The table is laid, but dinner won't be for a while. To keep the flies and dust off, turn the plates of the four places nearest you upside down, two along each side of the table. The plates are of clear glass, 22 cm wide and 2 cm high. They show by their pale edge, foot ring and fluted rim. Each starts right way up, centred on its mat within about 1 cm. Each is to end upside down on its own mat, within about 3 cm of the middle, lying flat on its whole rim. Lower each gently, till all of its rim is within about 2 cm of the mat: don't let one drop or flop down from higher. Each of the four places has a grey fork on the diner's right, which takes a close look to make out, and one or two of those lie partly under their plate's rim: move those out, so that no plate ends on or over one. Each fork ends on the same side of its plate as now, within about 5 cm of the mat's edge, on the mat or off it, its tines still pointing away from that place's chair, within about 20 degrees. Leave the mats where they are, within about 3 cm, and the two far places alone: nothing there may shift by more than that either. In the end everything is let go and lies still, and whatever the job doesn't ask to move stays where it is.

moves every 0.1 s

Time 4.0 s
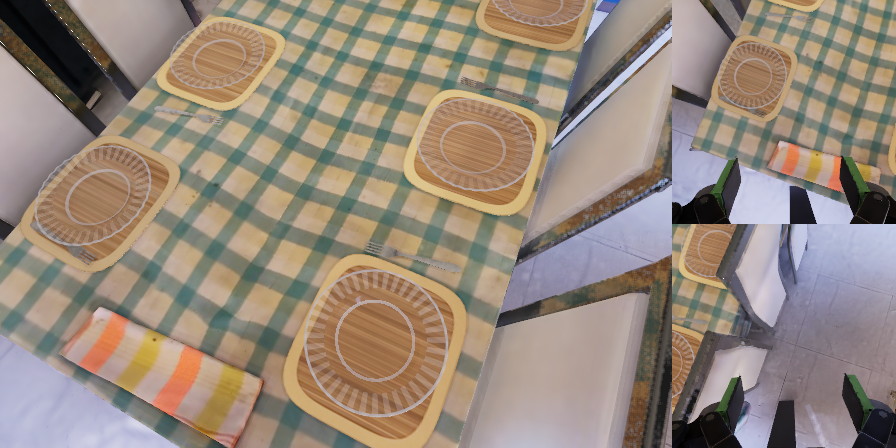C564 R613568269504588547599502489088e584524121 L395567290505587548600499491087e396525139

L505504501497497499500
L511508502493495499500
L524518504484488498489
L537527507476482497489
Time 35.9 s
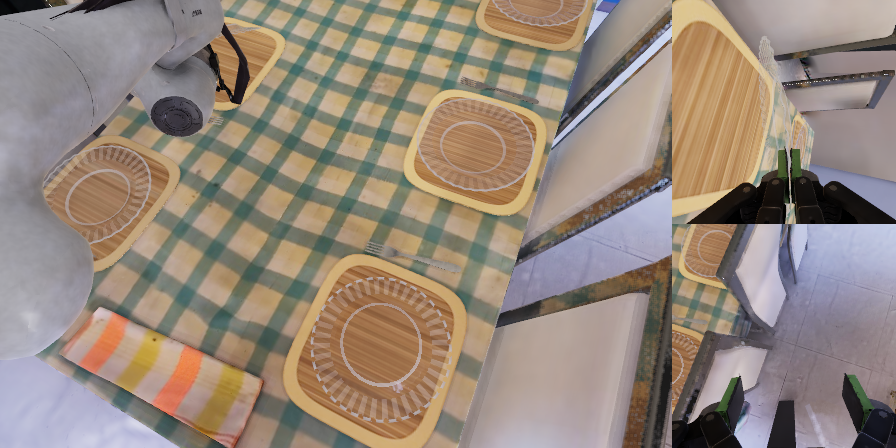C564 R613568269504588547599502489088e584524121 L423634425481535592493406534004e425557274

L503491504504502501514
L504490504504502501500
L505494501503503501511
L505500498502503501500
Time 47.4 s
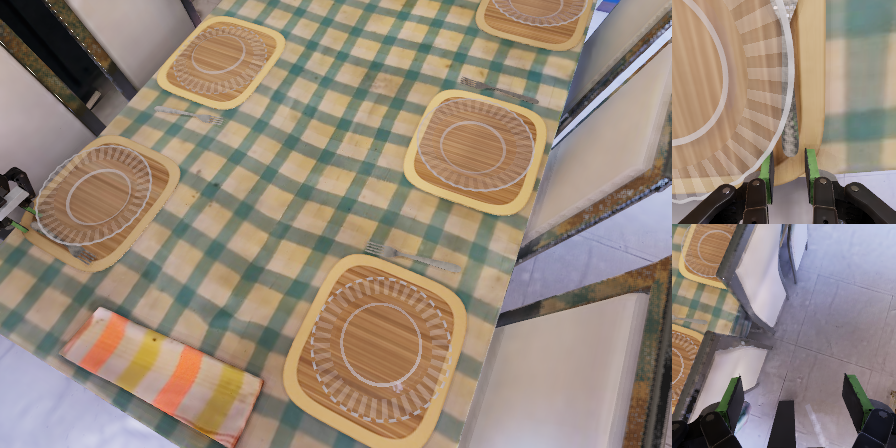C564 R613568269504588547599502489088e584524121 L340664335502600498451500413030e375523254

L502500496
L502500497
L502500497502500502500
L502500497502500503500
L502500497502500503500
L502500496502500503500
L502500496
L502500496
L502500496501500503470
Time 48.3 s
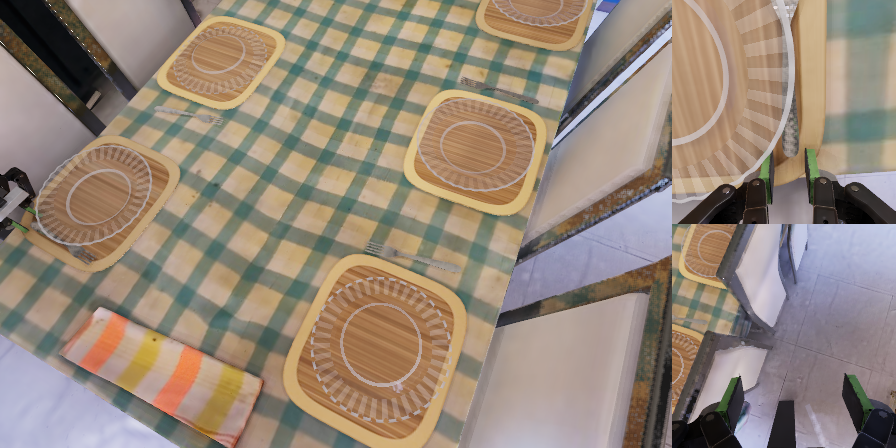C564 R613568269504588547599502489088e584524121 L340664335502600499451500413030e375523254

L502500496501500503470
L502500496501500502471
L502500496501500502486
L502500496501500502488
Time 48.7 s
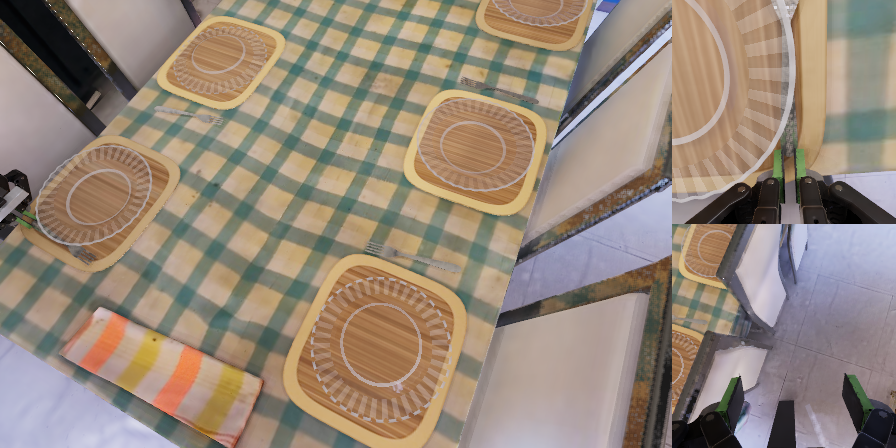C564 R613568269504588547599502489088e584524121 L340664336502600499451500413011e375523254

L502500496501500503488
L502500496501500503488
L502500495
L502500495
L502500495
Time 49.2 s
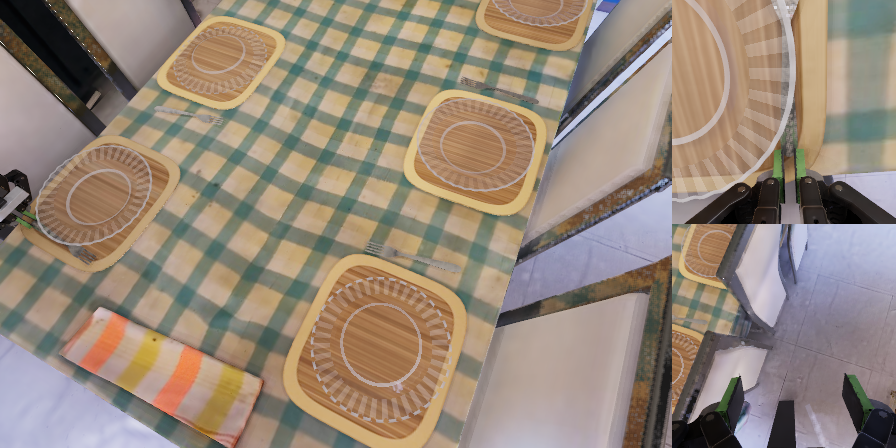C564 R613568269504588547599502489088e584524121 L340664336502600499451501413011e375523254

L502500495
L502500495
L502500495
L501500495
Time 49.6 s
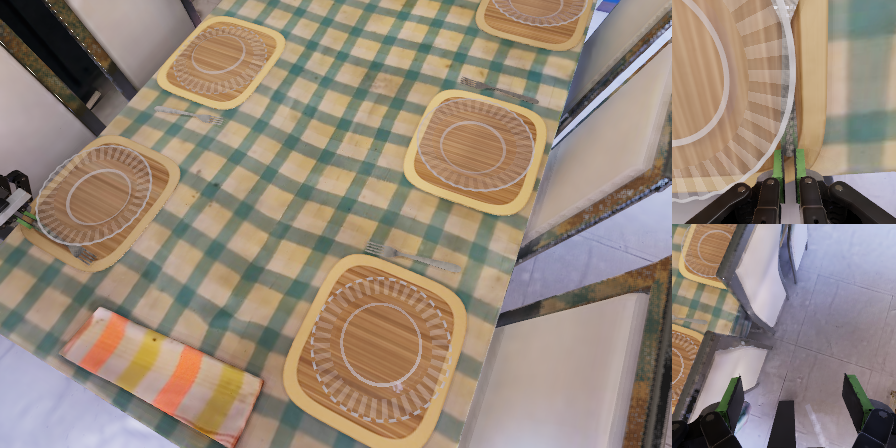C564 R613568269504588547599502489088e584524121 L340664335500600500451501413011e375522253

L501500496
L500500497
L500500497
L499500497
L499500497
L499500497
L499500497
L499500497
L499500497
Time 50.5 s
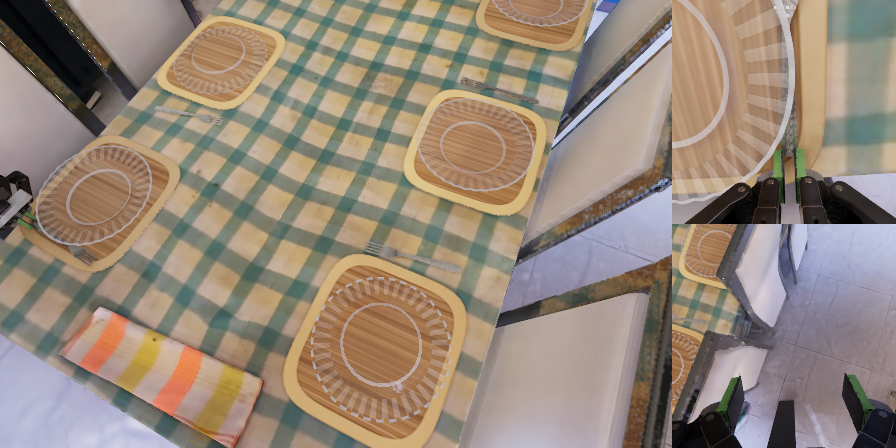C564 R613568269504588547599502489088e584524121 L340664335500600501451500413011e375522253

L499500497
L499499497
L498497496
L498496496
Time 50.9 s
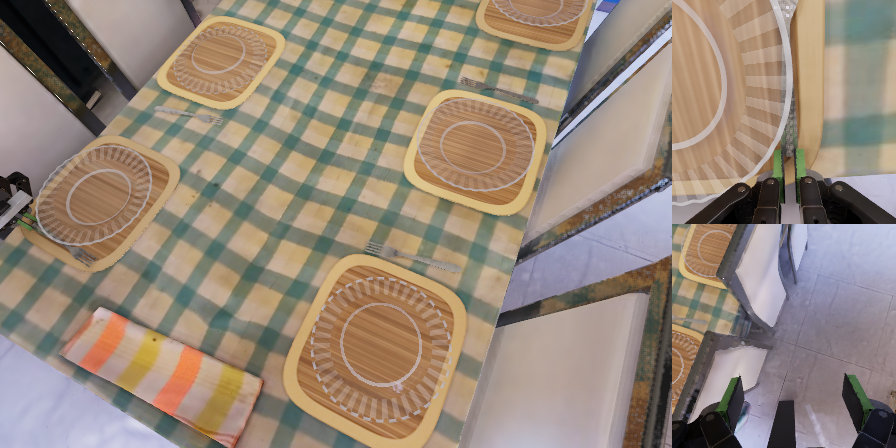C564 R613568269504588547599502489088e584524121 L340664334500600500451500413011e375522253

L496494493
L494492492
L491490489
L489488487
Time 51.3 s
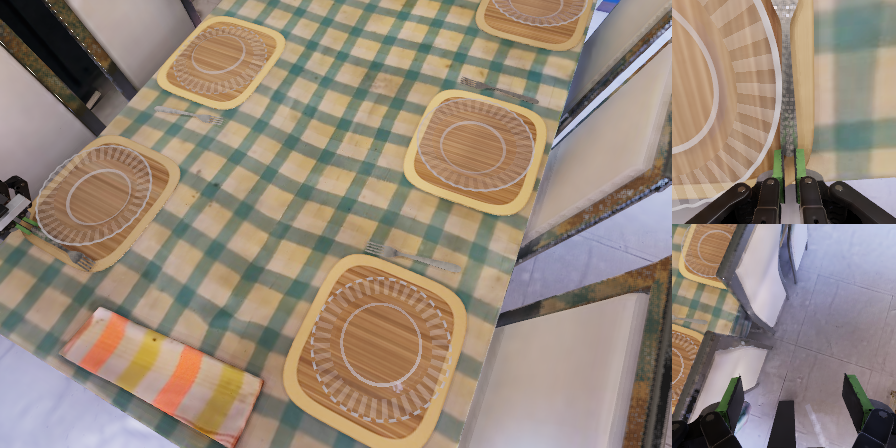C564 R613568269504588547599502489088e584524121 L340664332500600499452500413011e375521252

L487488485
L486487484
L485489484
L485491484
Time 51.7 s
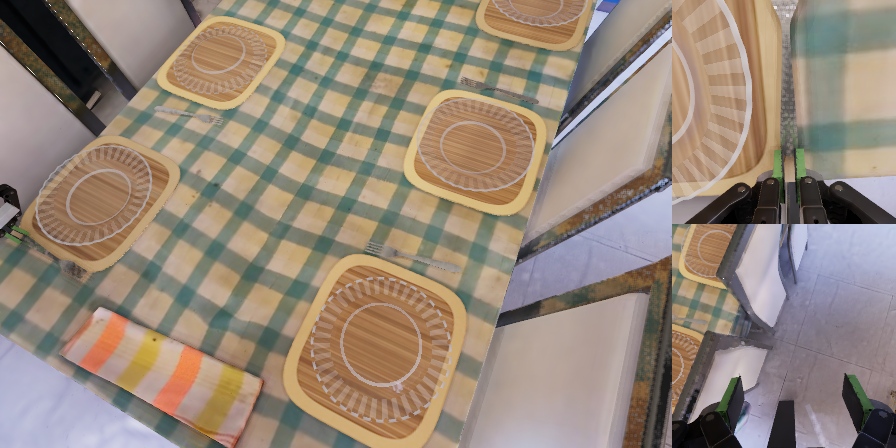C564 R613568269504588547599502489088e584524121 L338663327501600498453499412011e375519249

L486494487502503500490
L488496489502503500490
L490497494
L492498497
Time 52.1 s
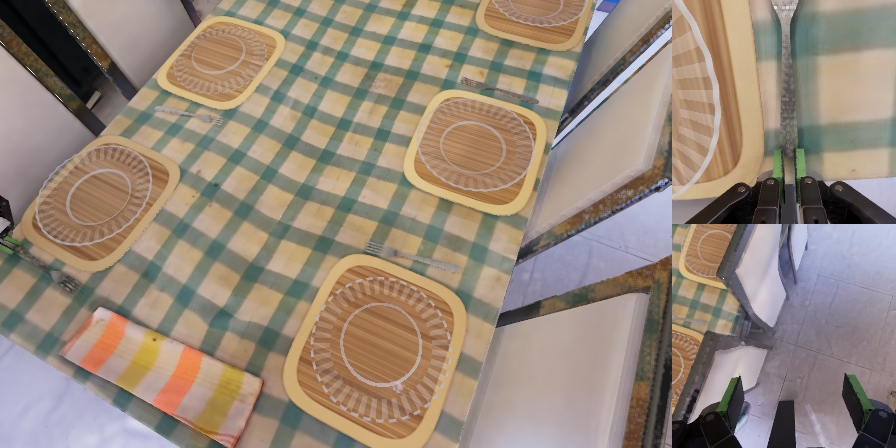C564 R613568269504588547599502489088e584524121 L336664322501600499452499412011e374518247

L493498501
L493498502e492501496
L493498504e492501497
L493498504
